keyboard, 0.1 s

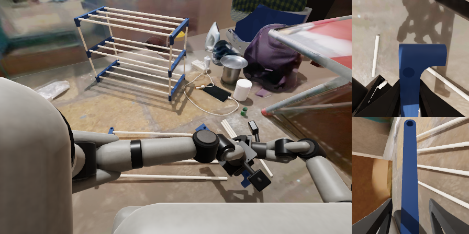R 189 544 371, -89 31 34, 37 92 14, 44. L 223 540 279, 43 90 4, -80 40 -45, 20. Base. Camera 747, 0 72 69, 100 -1 0

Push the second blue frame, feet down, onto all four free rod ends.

R> a3 f1 w3 L> x20
